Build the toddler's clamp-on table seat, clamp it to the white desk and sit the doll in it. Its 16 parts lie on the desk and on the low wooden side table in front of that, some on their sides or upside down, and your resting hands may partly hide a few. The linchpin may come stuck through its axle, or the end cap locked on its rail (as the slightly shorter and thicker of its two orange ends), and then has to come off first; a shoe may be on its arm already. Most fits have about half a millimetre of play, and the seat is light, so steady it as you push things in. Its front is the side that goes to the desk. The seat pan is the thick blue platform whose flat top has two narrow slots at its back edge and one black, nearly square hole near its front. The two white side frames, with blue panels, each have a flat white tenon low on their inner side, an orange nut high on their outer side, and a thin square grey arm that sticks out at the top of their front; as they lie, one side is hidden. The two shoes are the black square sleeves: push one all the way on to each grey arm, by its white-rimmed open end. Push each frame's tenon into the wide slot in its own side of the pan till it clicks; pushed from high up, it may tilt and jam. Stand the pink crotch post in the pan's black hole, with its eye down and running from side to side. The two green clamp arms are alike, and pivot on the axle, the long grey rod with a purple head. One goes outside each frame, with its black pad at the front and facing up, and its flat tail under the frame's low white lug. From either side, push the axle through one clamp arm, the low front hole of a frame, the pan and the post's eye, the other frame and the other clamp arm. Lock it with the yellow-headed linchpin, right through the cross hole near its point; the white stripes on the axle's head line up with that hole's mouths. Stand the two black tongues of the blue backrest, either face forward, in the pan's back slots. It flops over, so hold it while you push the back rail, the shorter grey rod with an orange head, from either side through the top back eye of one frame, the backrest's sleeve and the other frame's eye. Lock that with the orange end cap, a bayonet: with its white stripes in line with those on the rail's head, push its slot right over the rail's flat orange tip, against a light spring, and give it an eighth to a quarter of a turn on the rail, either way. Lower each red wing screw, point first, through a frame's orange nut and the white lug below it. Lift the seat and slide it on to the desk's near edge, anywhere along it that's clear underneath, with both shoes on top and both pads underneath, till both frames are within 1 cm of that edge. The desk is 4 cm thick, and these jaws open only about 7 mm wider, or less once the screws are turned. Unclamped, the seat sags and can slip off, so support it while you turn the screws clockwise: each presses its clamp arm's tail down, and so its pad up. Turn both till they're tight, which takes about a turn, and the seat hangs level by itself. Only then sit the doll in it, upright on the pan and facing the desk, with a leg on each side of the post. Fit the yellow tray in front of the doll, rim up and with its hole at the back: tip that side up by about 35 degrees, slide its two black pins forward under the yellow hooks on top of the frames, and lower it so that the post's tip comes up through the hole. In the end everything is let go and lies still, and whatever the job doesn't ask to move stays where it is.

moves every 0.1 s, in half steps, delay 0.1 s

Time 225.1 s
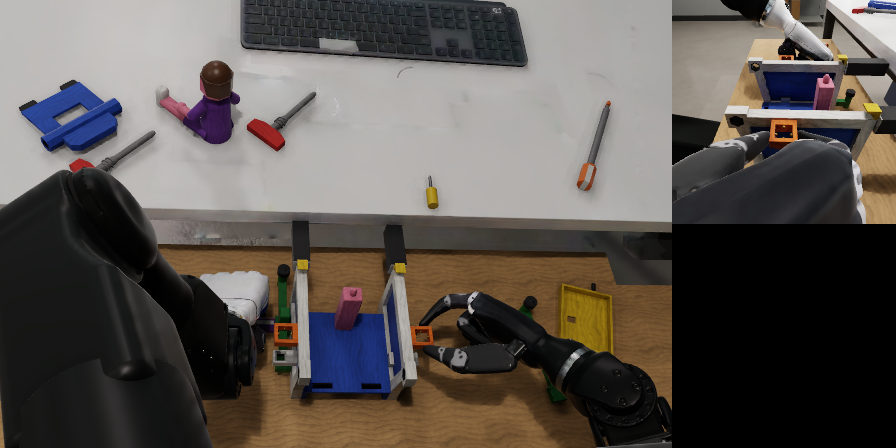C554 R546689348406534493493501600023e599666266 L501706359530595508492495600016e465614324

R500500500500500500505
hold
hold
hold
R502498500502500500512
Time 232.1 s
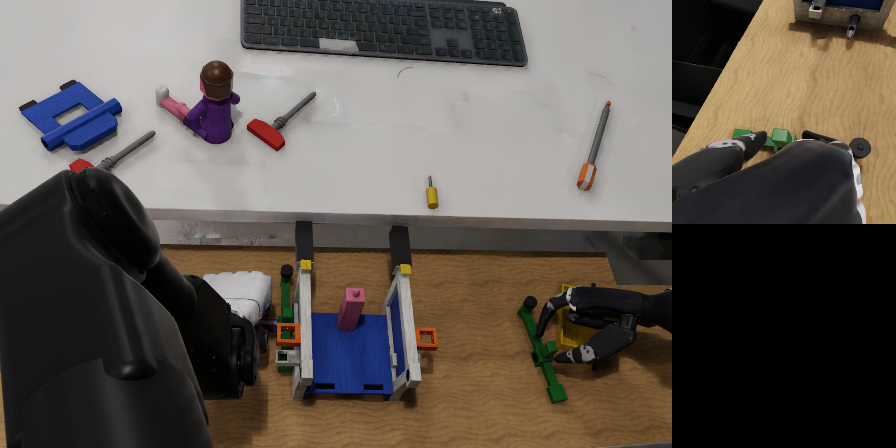C554 R590703355438569463461514591030e630647290 L502706359531595507492495600016e465614324

R500508496498500500476e506494502
R500506496498500500485e508494503
R504506494498498496491
R504504496498500498491
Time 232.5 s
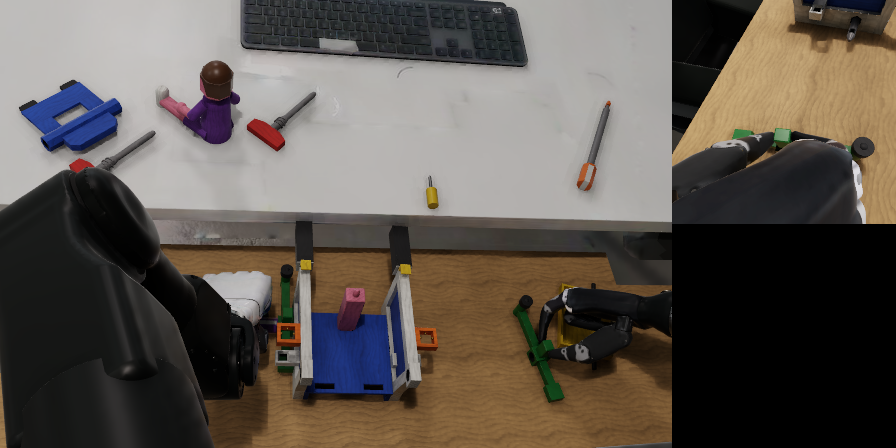C554 R589703354438569463461513591013e631646290 L502706359531595507492495600016e465614324

R504504498500500498491
R502502498
hold
R504502498
R502502498
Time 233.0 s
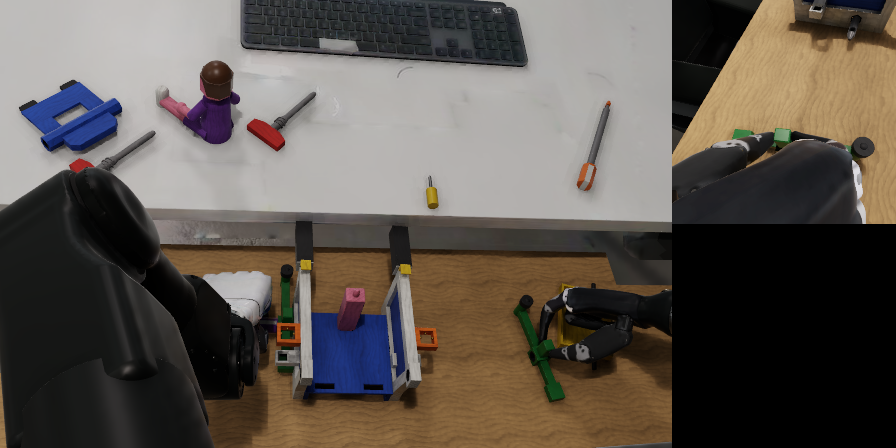C554 R589703354438569463461513591013e631646290 L502706359531595507492495600016e465614324

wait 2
R502486496
R500470494498500500491
R500456496
R498448502
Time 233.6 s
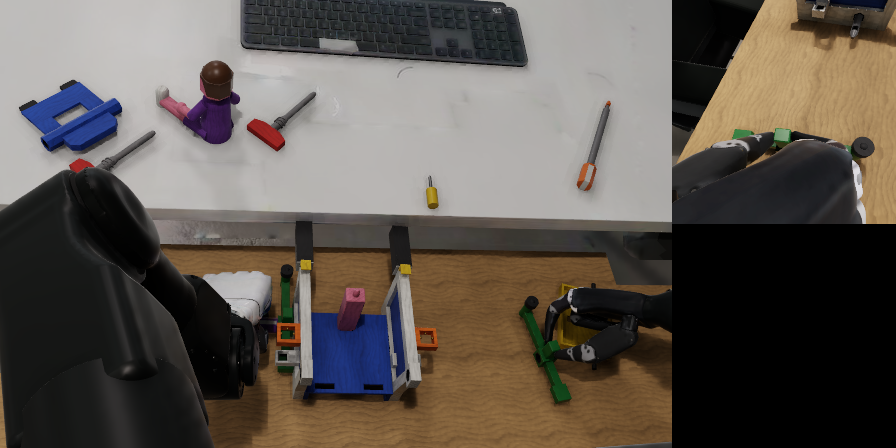C554 R590701353439570463462515591013e633646289 L502706359531595507492495600016e465614324

R498464504
R498484502
R496494500
R496494500
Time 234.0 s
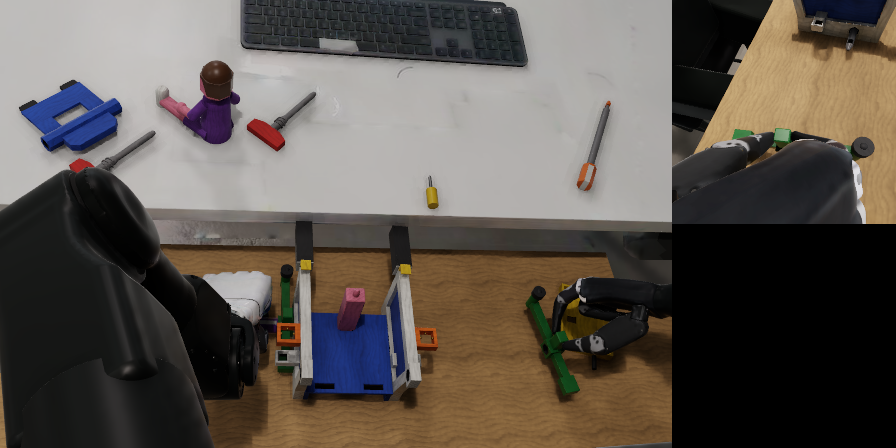C554 R591696354439570463462515591013e635645288 L502706359531595507492495600016e465614324

R496494500
R496494502
R498496502
hold
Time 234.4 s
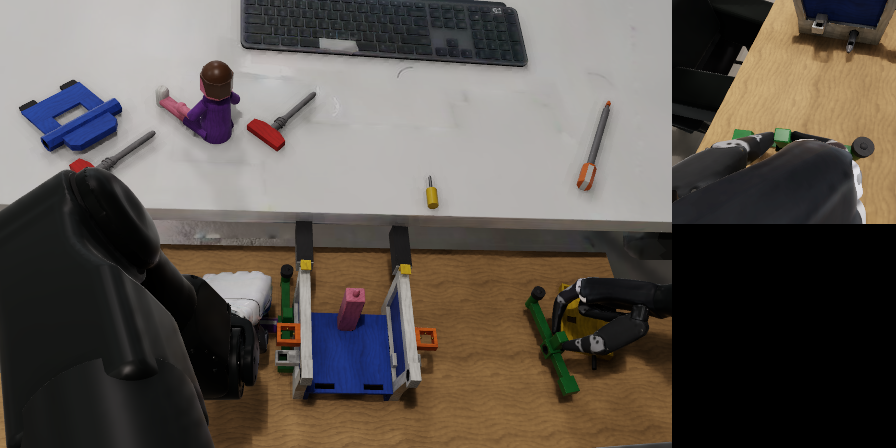C554 R591696353439570463461515591013e635645288 L502706359531595507492495600016e465614324

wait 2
R472490504506500500492
R443478508512498501492
R439478508512496501492
R435488511510502503492
R431494517508508505492
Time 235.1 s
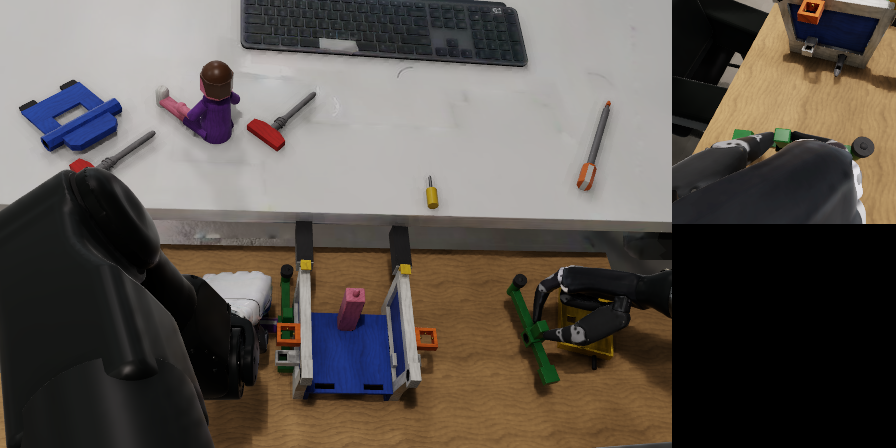C554 R582692355438571466461510592013e632646288 L502706359531595507492495600016e465614324

R433494513506506504492
R437510513498510504492
R443520518494514504492
R443520518494514504492
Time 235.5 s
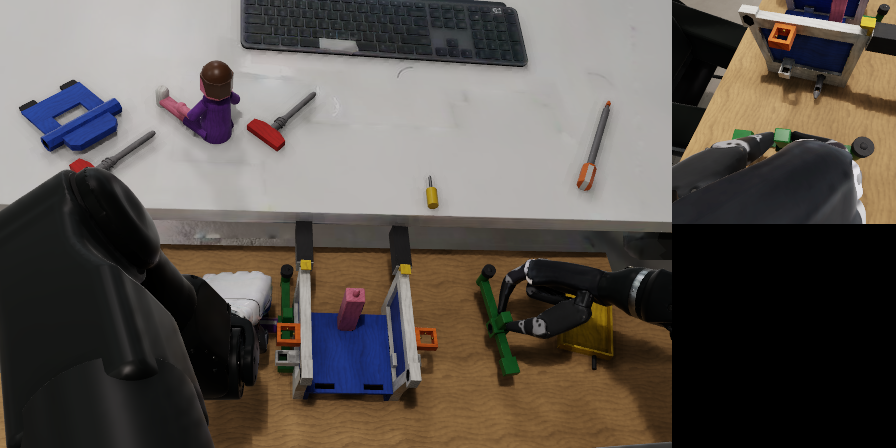C554 R571693357434570471468509594013e625650289 L502706359531595507492495600016e465614324

R461514511496508502492
R471514508496506500492
R477518510496508498492
R477518510496508498492e460514503
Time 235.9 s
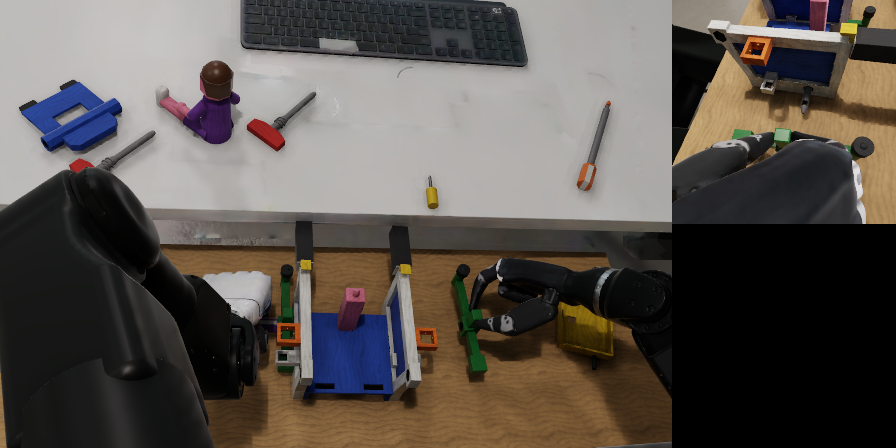C554 R564696359432567472474513596013e618652291 L502706359531595507492495600016e465614324

R477514506496504500492e460514501
R478510502496504504492
R484510503496504500492
R486510505496504498492
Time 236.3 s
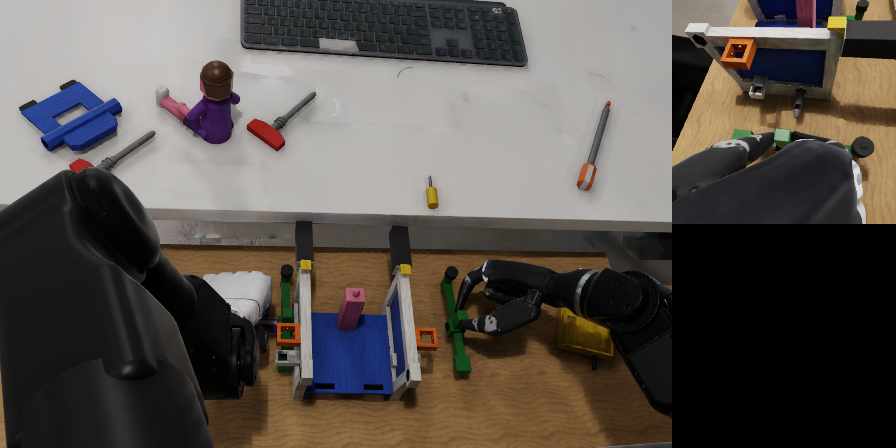C554 R561699360431567473477516596013e613654291 L502706359531595507492495600016e465614324

R485510507498504500492
R487508507498504500492e472508500
R494506506e476508498
R492500501
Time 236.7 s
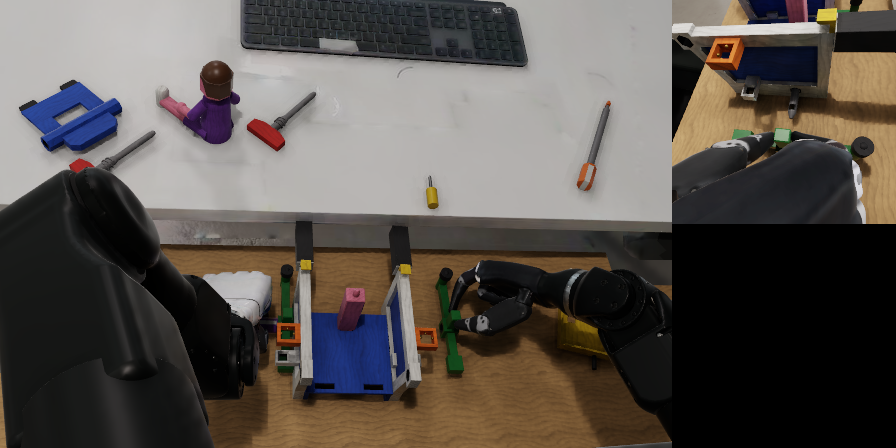C554 R559701361430566473481519596013e609655291 L502706359531595507492495600016e465614324

hold
hold
hold
hold
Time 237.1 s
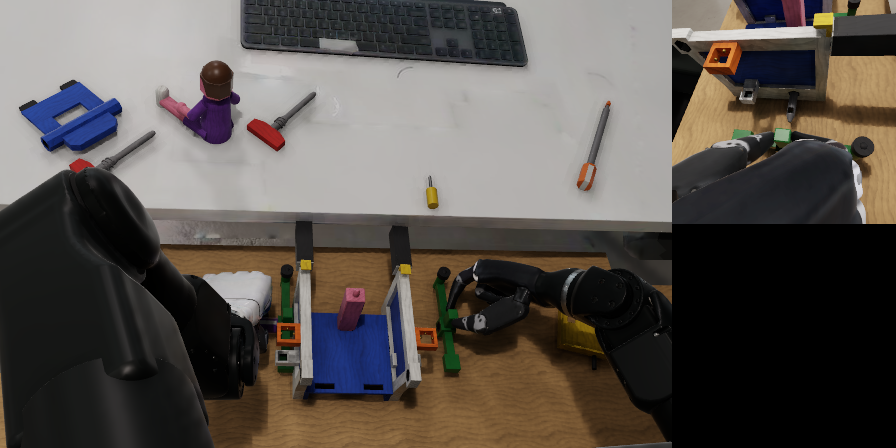C554 R559700361430566473481519596013e608655291 L502706359531595507492495600016e465614324

hold
hold
R494502498
R488504495
R486506495498502498492
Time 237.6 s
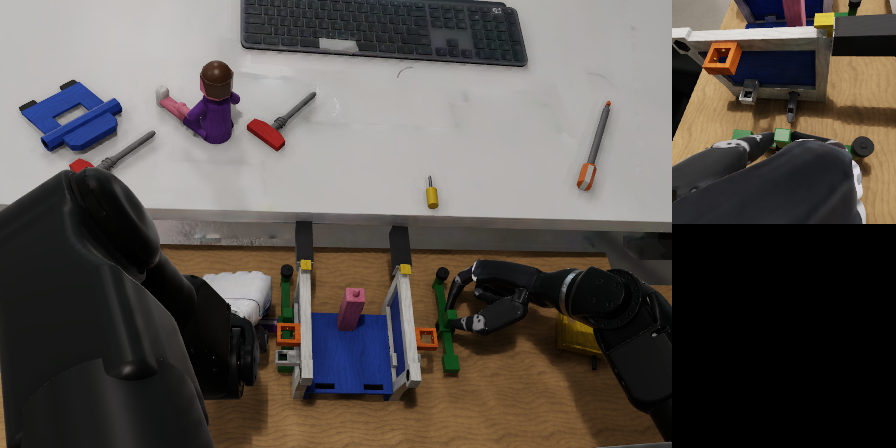C554 R558701361430566473481519596013e607656291 L502706359531595507492495600016e465614324

R486506495
R484506495e471510492
R488504495e471510490
R488500495
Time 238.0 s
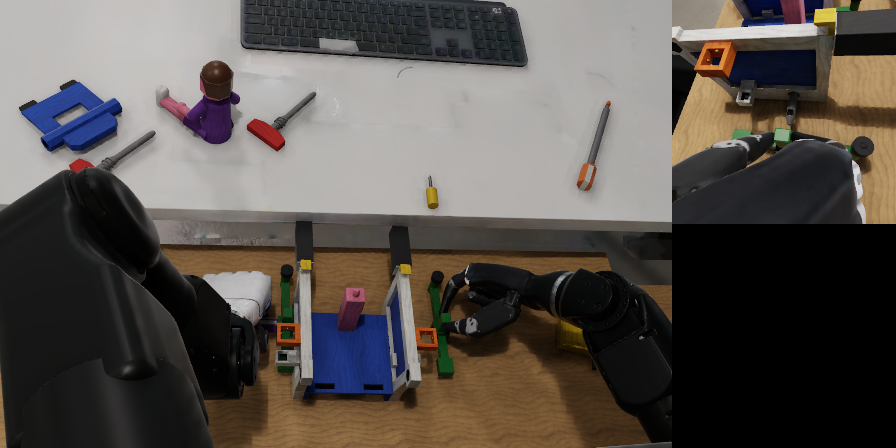C554 R556702361431568473482520596013e605656291 L502706359531595507492495600016e465614324

R496502498
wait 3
R500502500
R496502500
R490502499
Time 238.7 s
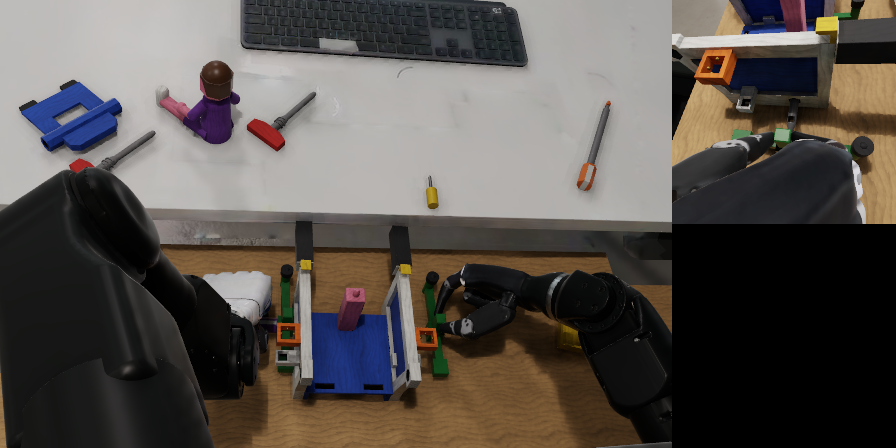C554 R555702360431567473482520596013e602657290 L502706359531595507492495600016e465614324

R488502499e472506494
R486500499e466508494
R476496500
R472496500
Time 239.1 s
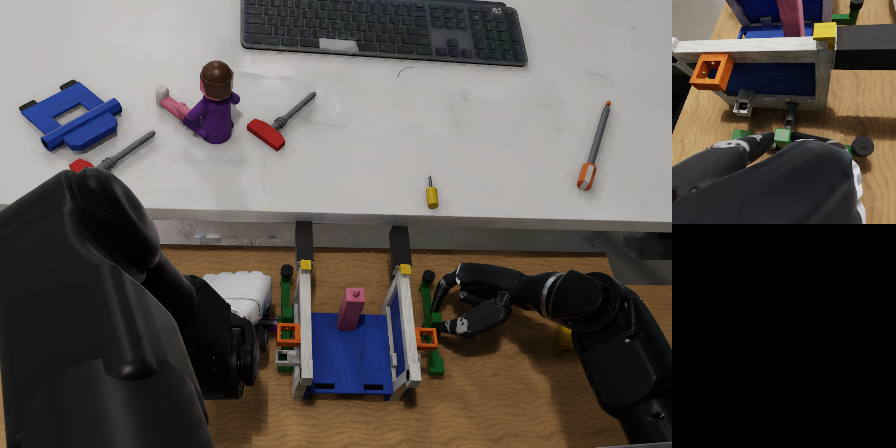C554 R553702360431567474482519597013e599658289 L502706359531595507492495600016e465614324

R476498500
R474498500
R482498501e470504496
R482498499e466504496
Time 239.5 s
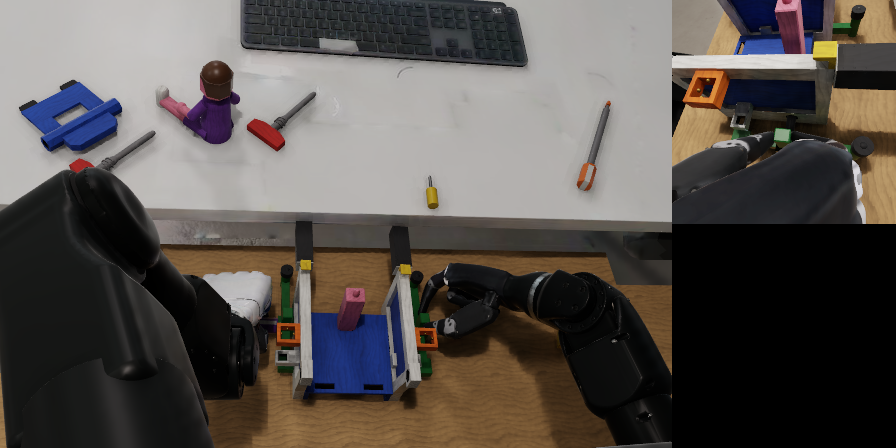C554 R550702360431567474482519596013e595658289 L502706359531595507492495600016e465614324

R478498498
R480498499
R484500501502500500492
R480498501
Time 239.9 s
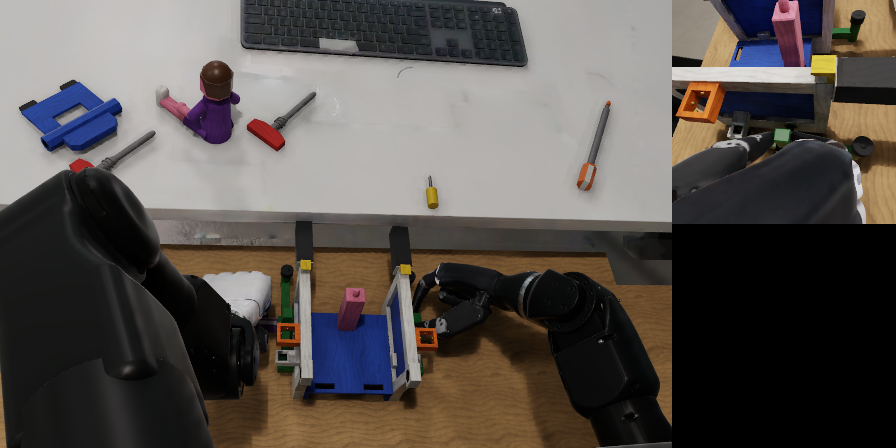C554 R547702360431567474482519596013e591659289 L502706358531595507492495600016e465614324

R480498501e472500498
R486498501e476500498
R490498501
R496498502
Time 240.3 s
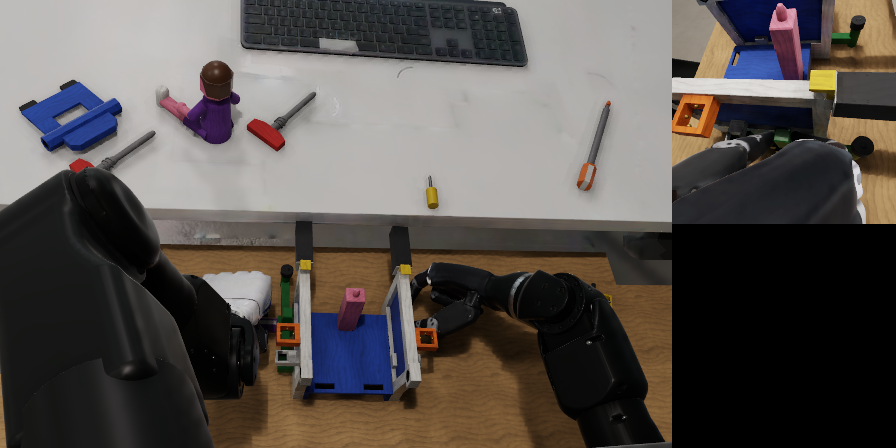C554 R545702360431567474482519597013e588659288 L502706359531595507492495600016e465614324

hold
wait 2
R498498502500500500514
R498498500500500500510
R498498500500500500505
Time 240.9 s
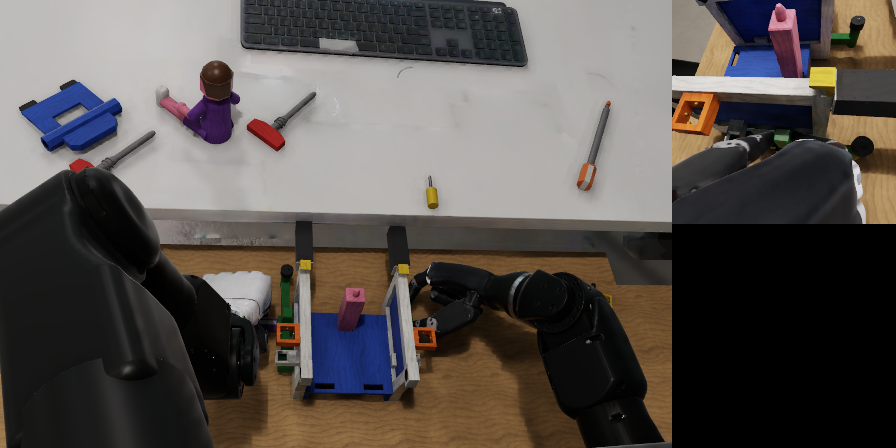C554 R545702360431567474482519597014e587659288 L502706359531595507492495600016e465614324

hold
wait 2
R500498500500500500511
R502494500500498500511
R514488505500498500507
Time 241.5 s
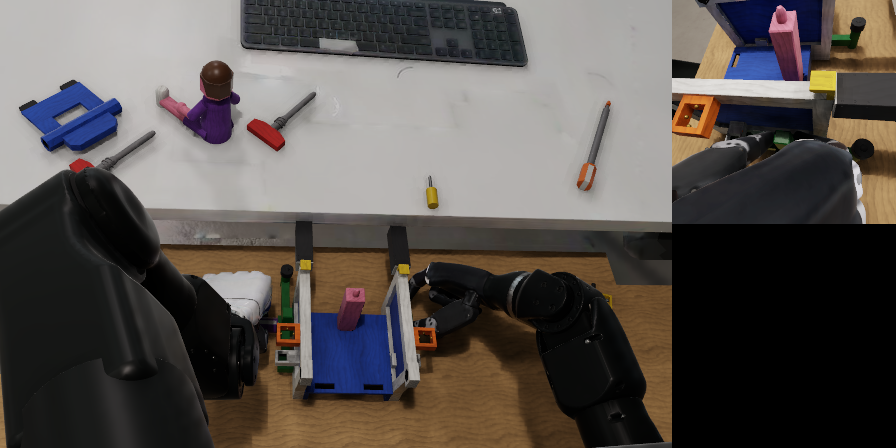C554 R544702360431567474482519596019e587659288 L502706359531595507492495600016e465614324

R527482510
R543466517
R553456522e519494513
R539470519e509496509
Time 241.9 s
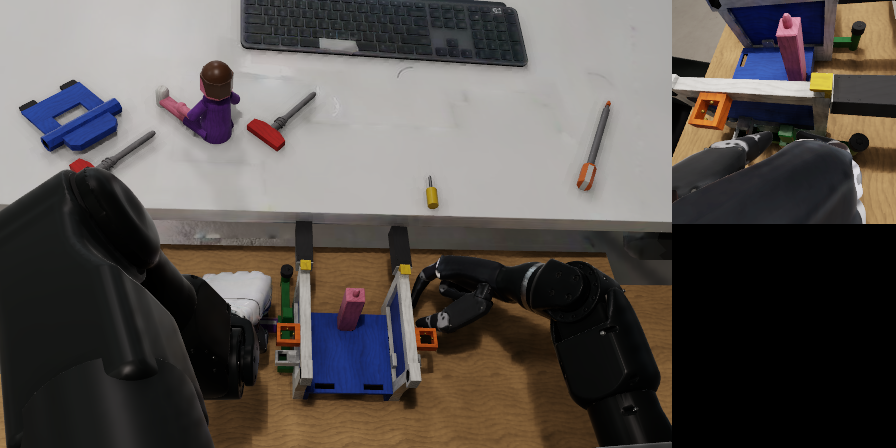C554 R548698361431567472480520596021e589658290 L502706359531595507492495600016e465614324

R517488511
R506498500
R504500498
R504502500
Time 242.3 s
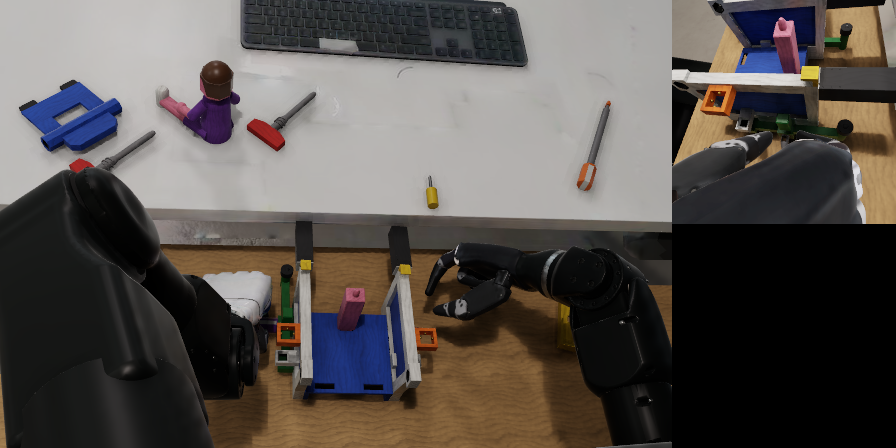C554 R552695363431567473481519596021e590658291 L502706359531595507492495600016e465614324

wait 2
L500500500500500500514
L500500500500500500510
L500500500500500500506
hold
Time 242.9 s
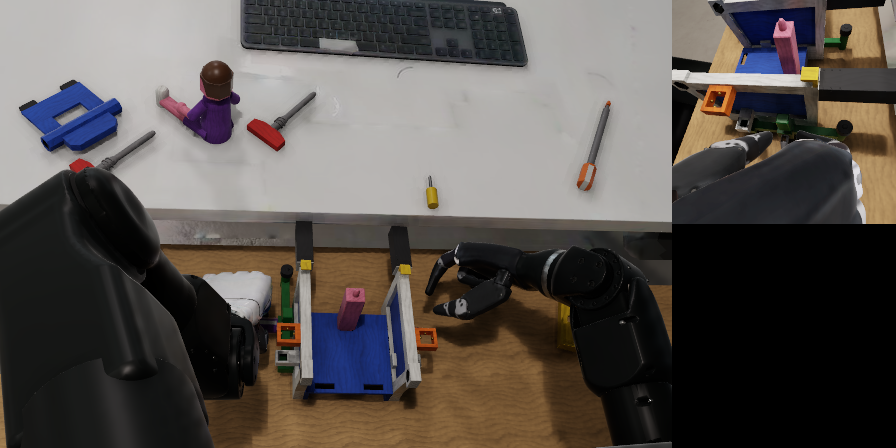C554 R551695363431567473481519596021e590658291 L502706359531595507492495600017e465614324

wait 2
L500498498500500500506
L500496498500500500506
L492482497500500502505
L484470499
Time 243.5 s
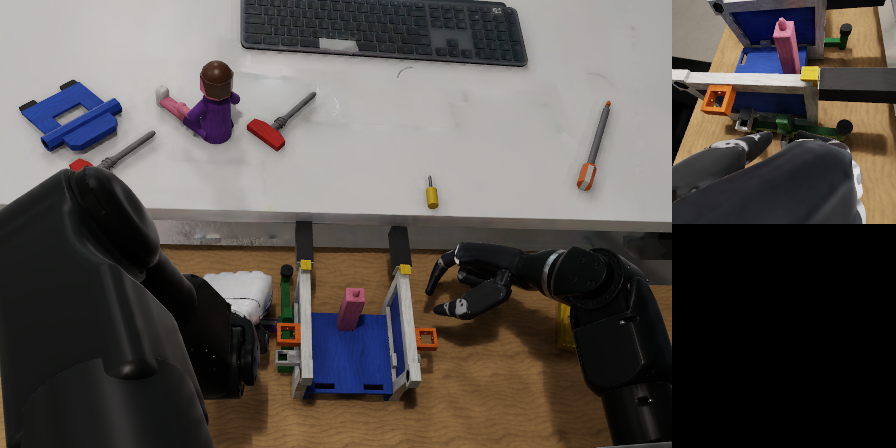C554 R552695363431567473481519596021e590658291 L502706358531595507493495600019e465613324

L476452500
L472442500
L482460503
L488484505e502482506
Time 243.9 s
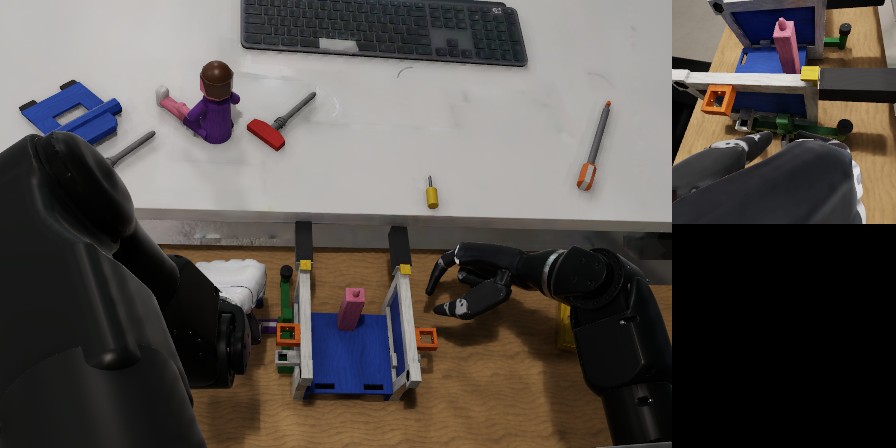C554 R552695363431567473481519596021e590658291 L499697358531595507493495600020e461607325

L496498502e508494505
hold
hold
hold
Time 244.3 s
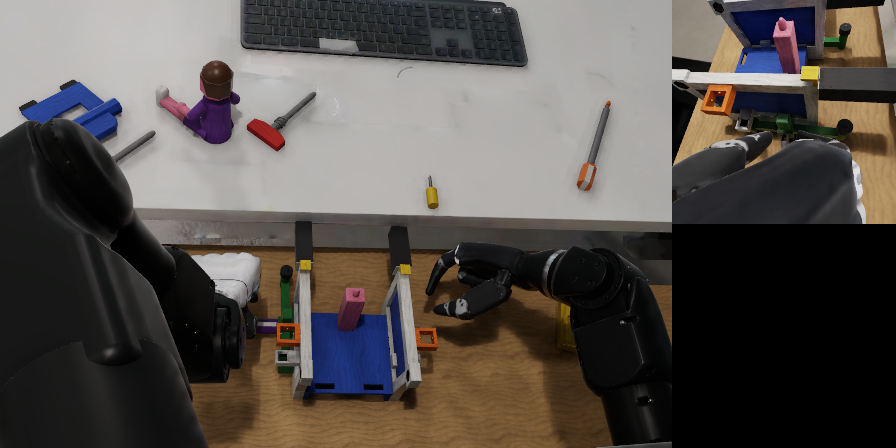C554 R552695363431567473481519596021e590658291 L498696358530595508492495600020e461605326

hold
R500476506509492493510
R499454512519480487510
R497442516525474486506
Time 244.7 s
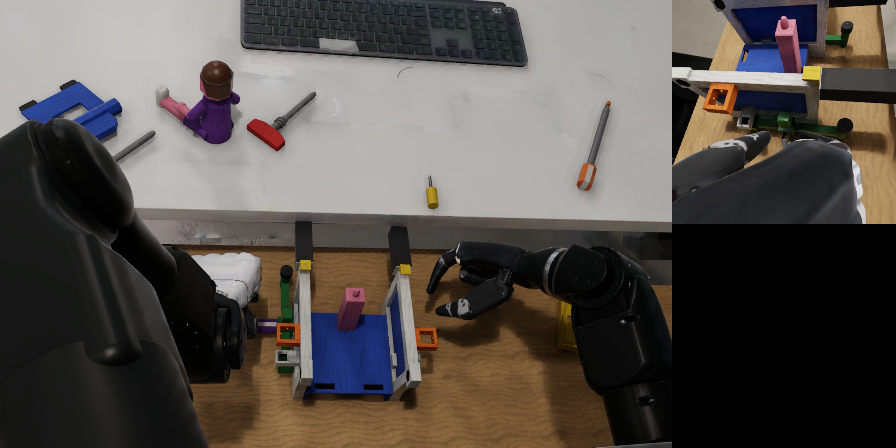C554 R552693363434570473478517596026e591657291 L498696358530595508492494600020e461605326

R499442520525476486500
R499446518523476486500
R497448518525476486500
R499452520525476486500
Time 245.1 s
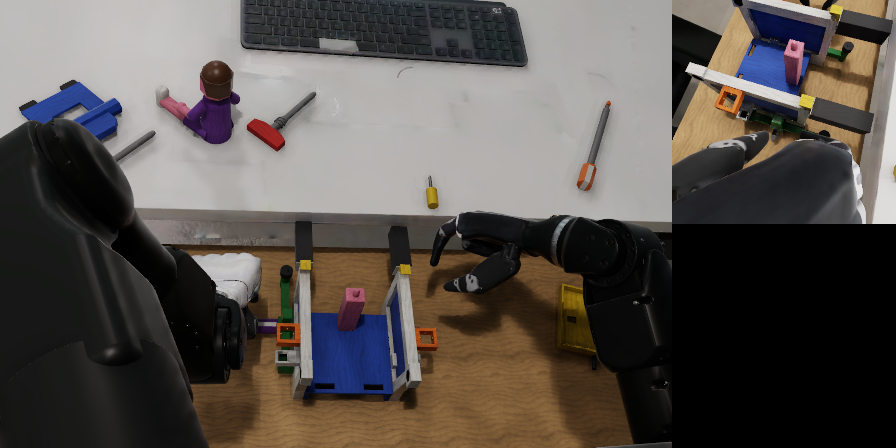C554 R551682366446580475463503593028e595655295 L498696358530595508492494600020e461605326

R499456518523474484500e542476531
R501458518523476484500e546472533
R504460522525476484500
R501462520525476486500
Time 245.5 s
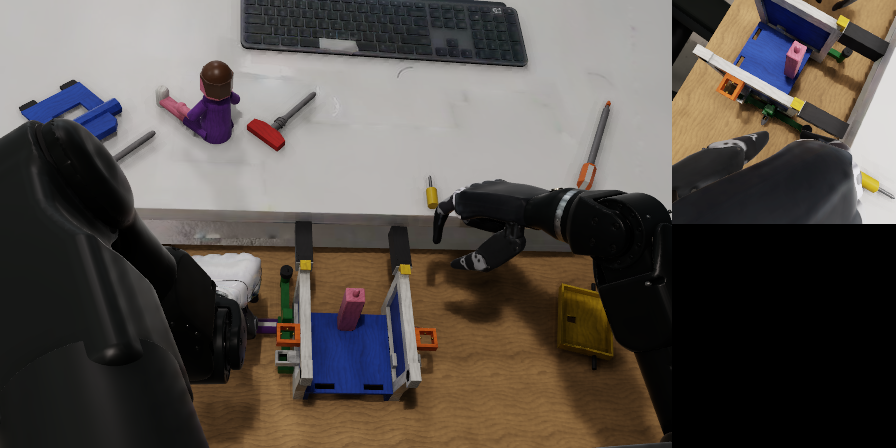C554 R551675369459589481447494585028e600651300 L498696358530595508492494600020e461605326

R497464518525474486500
R499470520525476486500e536470529
R500474522525476486500e540466529
R505478520523476484500
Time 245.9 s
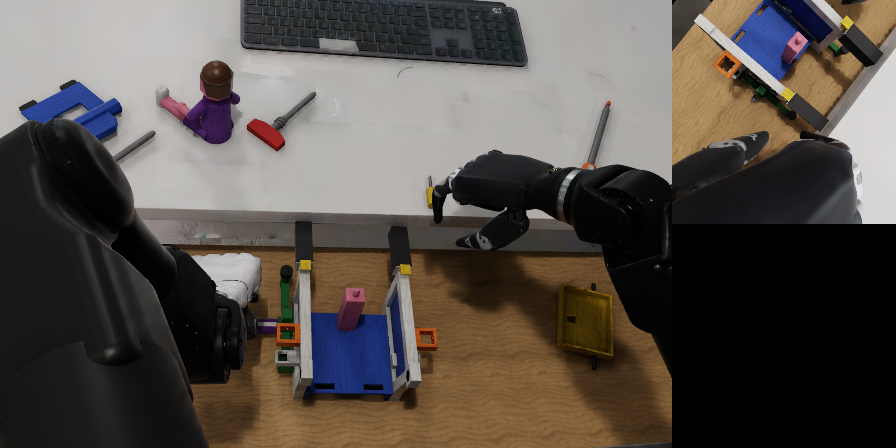C554 R551669373471595490432487573028e605646305 L498696358530595508492494600020e461605326

R501478518523476486500
R499482518523476486500
R501488518523476486500e538460527
R501490518523476486500e542454527
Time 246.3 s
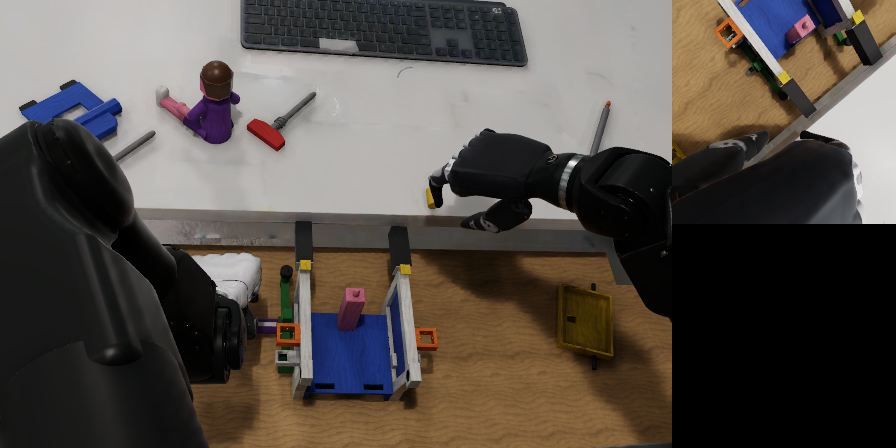C554 R550665376481598503419483556028e610641309 L498696358530595508492494600020e461605326

R509492521523478482500
R507494521523478484500
R499500518523476486500e524460522
R499504518523476486500e526456524
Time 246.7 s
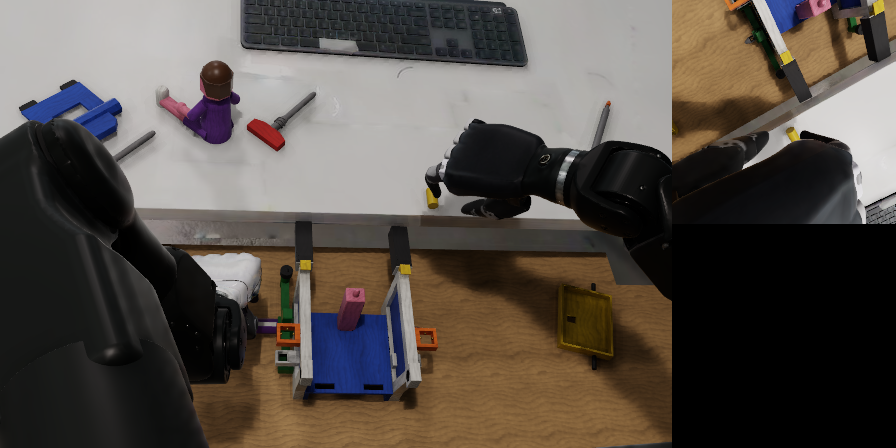C554 R550665379490598517409484539028e616635313 L498696358530595508492494600020e461605326

R509506521523476482500
R507506521523478484500
R501510516521476485500
R499514514519478487500e511462521
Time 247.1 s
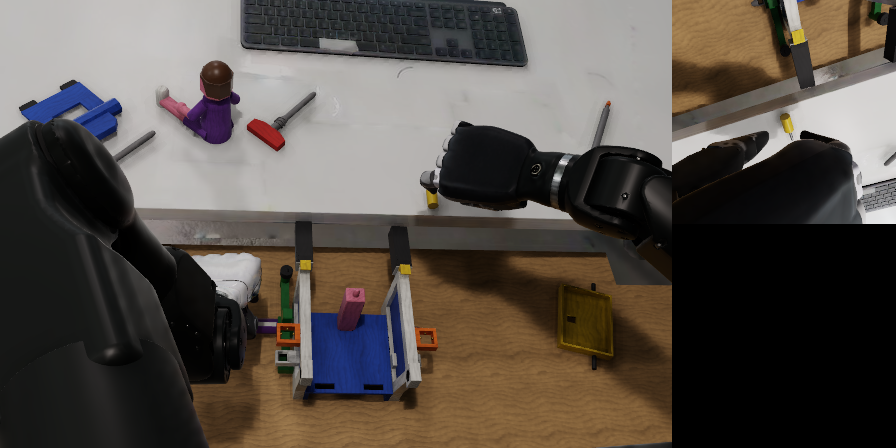C554 R550666382496595532403489521028e619629316 L498696358530595508492494600020e461605326

R501514516519482489500e510458523
R507508517517486489500
R503506514513490491500
R499508512511490493500
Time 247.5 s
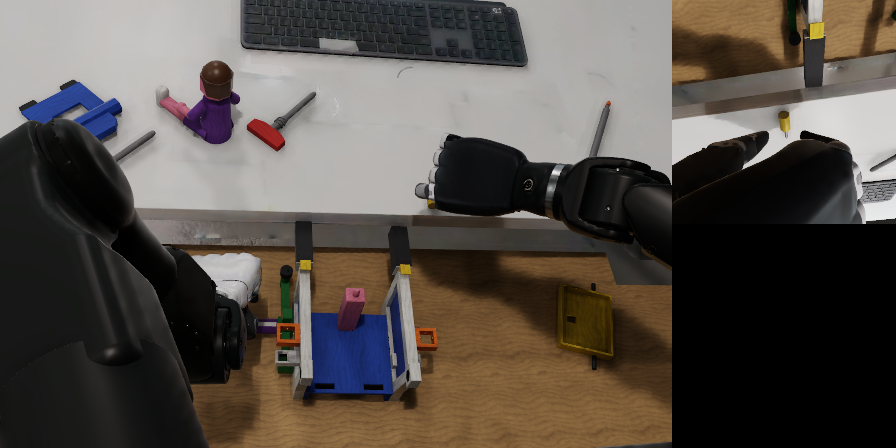C554 R550669384499590543400495507028e620623319 L498696358530595508492494600020e461605326

R497510510511488493500e497472518
R495510508511488493500e497466520
R499504508508492495500
R501498508
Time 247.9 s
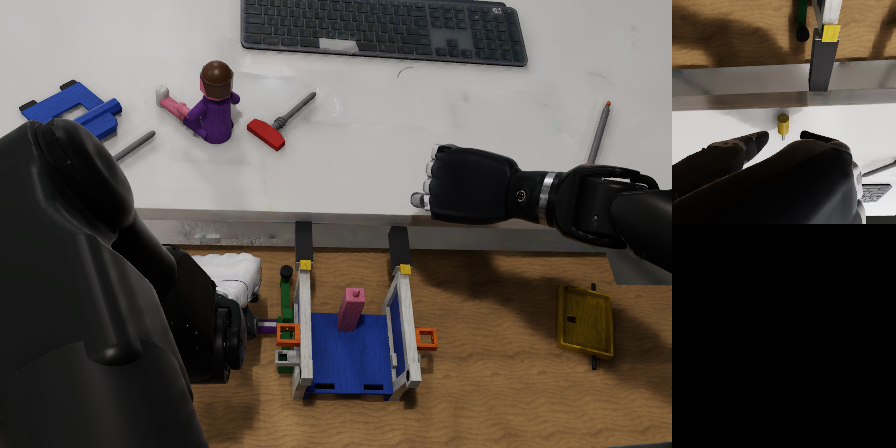C554 R550672385500587549400500499028e620620321 L498696358530595508492494600020e461605326

R500496504
R498496502
R498496502
hold
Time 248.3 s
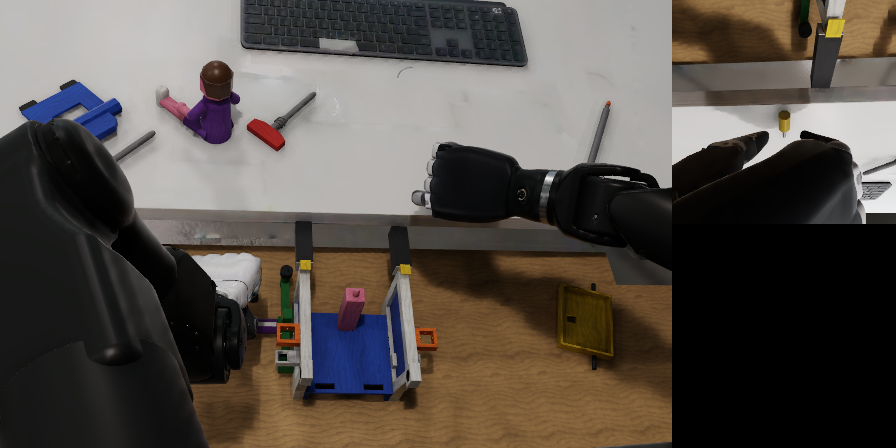C554 R550672386500587549400501499028e619619322 L498696358530595508492494600020e461605326

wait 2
R497514510
R497528516
R497532516
R491524507e479490513
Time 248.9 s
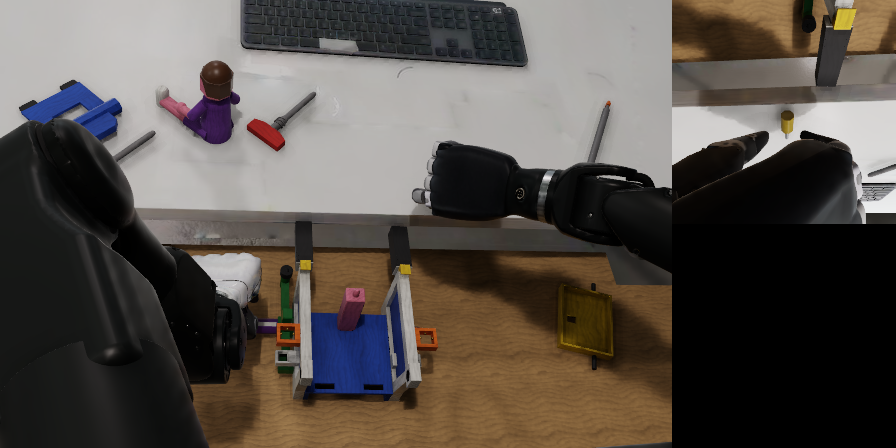C554 R551675389500587550400500499028e618620322 L498696358530595508492494600020e461605326

R494520506e481484515
R495514510
R495512510
R494512506
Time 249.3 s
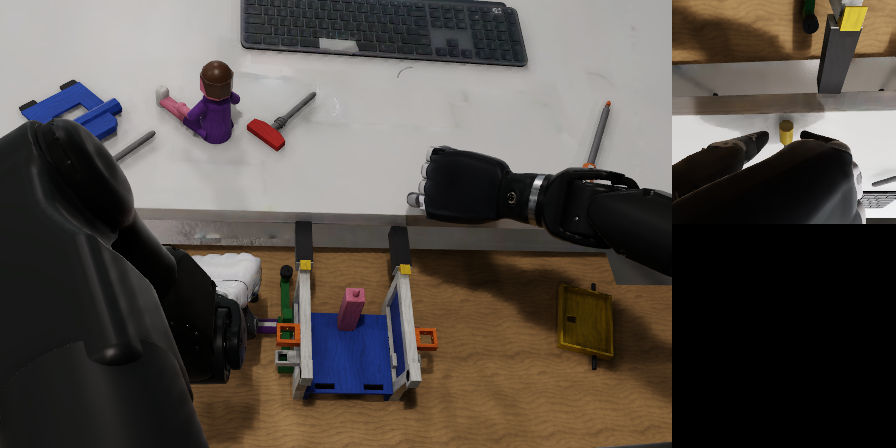C554 R550678390500587550400501499028e614619324 L498696358530595508492494600020e461605326

R496514504
R496512506498498502483e485492509
R496512504498498500483e483488511
R498504506500500498479
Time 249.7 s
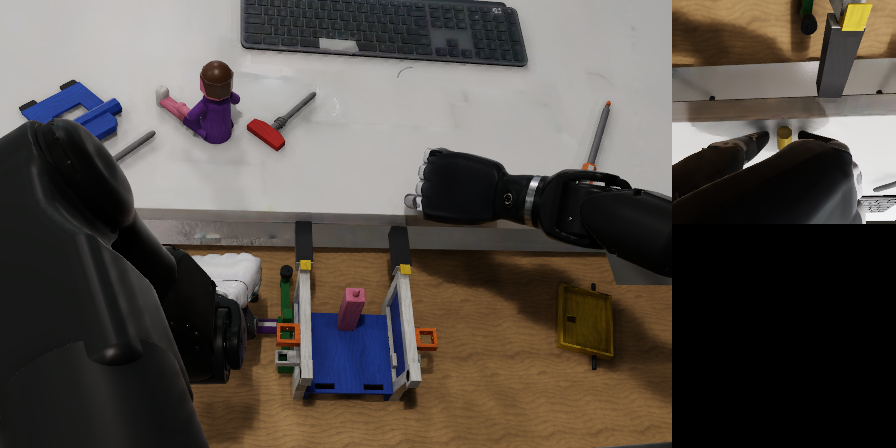C554 R550681392499587549400500499021e612619325 L498696358530595508492494600020e461605326

R492502499500500500486
R494500498500500502493
R496502498498500502493
R498502498498500500493
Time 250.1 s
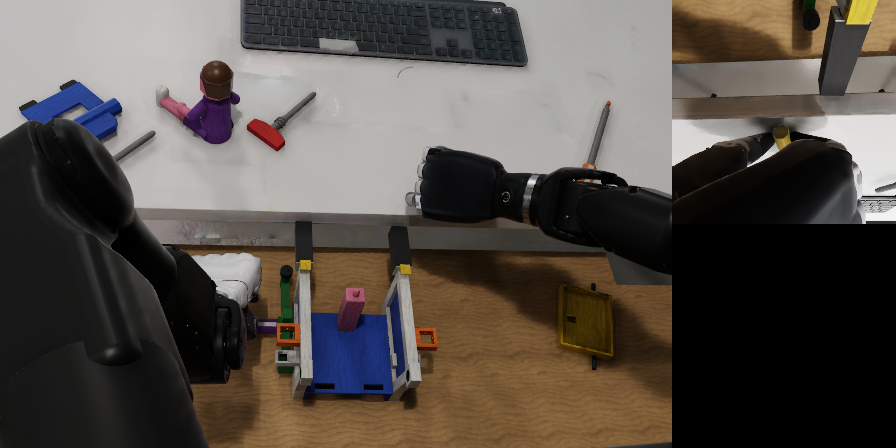C554 R550681392500587550400500499012e611618325 L498696358530595508492494600020e461605326

R496502498
R496500498
hold
hold
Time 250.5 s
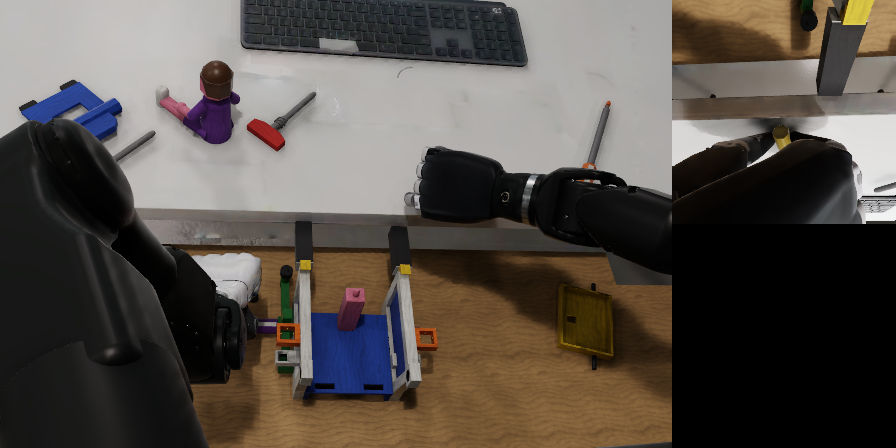C554 R550681392499587550400500499011e611617325 L498696358530595508492494600020e461605326

hold
R502482500
R504466500
R506454502
R508450507
R506466504
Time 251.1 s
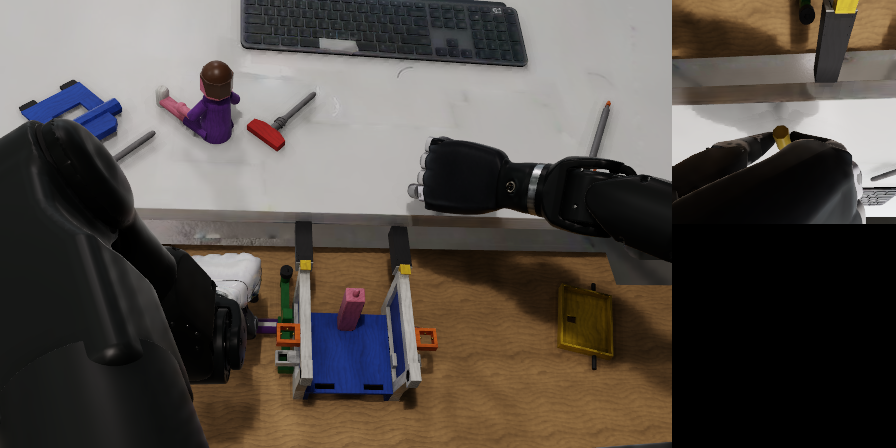C554 R550675392500587549400500499011e613615326 L498696358530595508492494600020e461605326

R504484504e506482506
Re500488504
hold
hold
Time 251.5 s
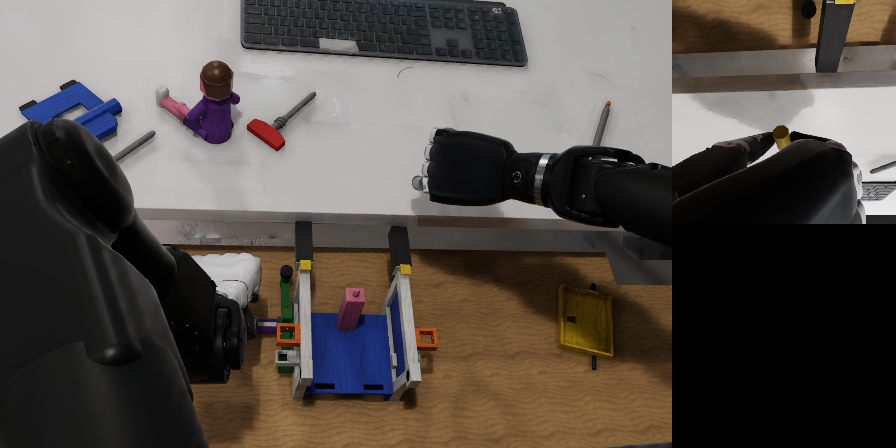C554 R550673392500587549400501499011e614612327 L498696358530595508492494600020e461605326

hold
hold
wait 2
R499500490491506511493
R499500482480514523493
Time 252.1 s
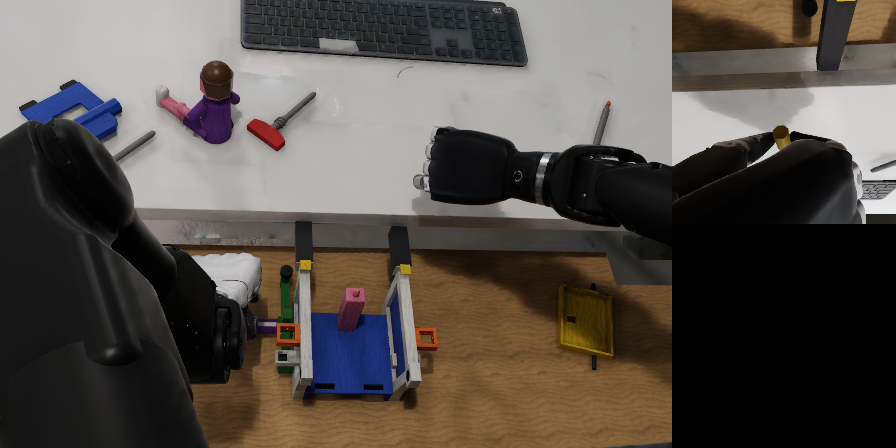C554 R550672392499588548400499500011e615612327 L498696358530595508492494600020e461605326

R503500480476516526493
R510504477476516524493
R510500477476516524493
R508498476474516524493e523498492
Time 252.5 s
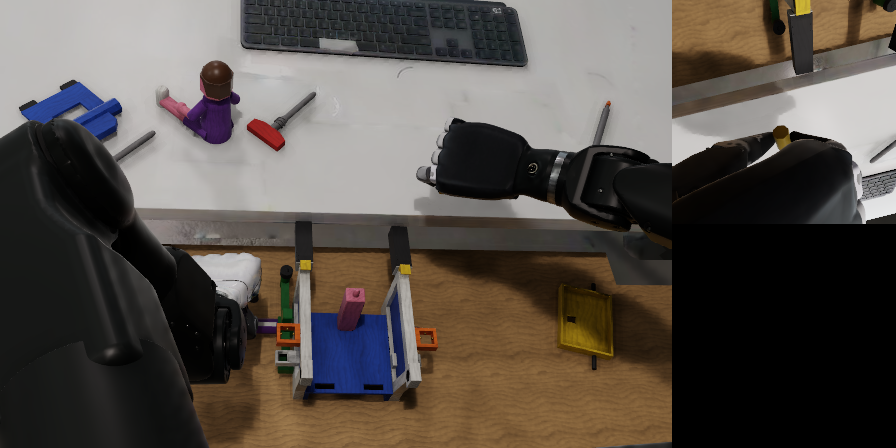C554 R549670389486592536403481512011e618613325 L498696358530595508492494600020e461605326

R510496477474516522493e523494494
R510494479476514520493
R508490478476514522493
R510494477474514522493
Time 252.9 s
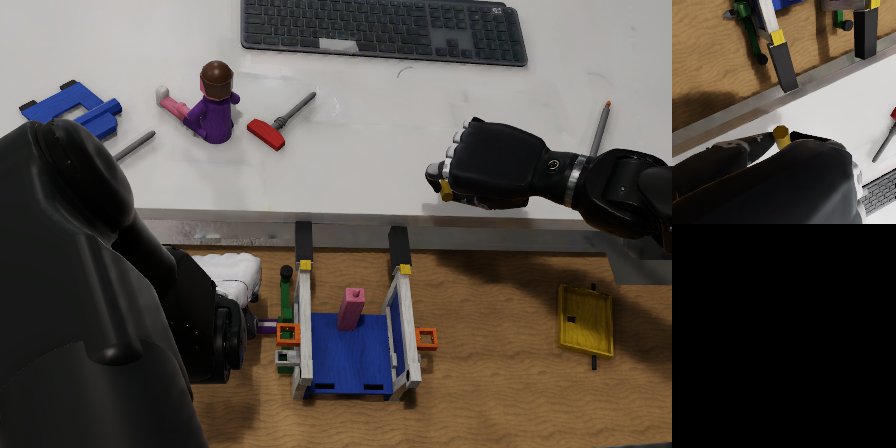C554 R550667384472594521409467526011e623613323 L498696358530595508492494600020e461605326

R510498475474514522493
R508496476474514524493
R508498476474516524493
R508498476474516522493
